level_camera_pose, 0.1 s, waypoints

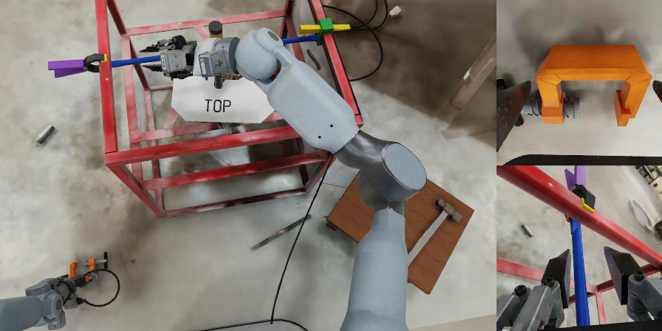R -213 688 506, -89 39 24, -12 -71 69, 32. L -524 1285 39, -5 94 33, -99 1 -15, 101. Camera 1297, 4 94 33, 100 -5 0
R447672377411539524488429569032 L369821260495594533401501485101

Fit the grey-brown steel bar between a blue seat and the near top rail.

R447672376411539523487429569032 L368821260495594534401500485041
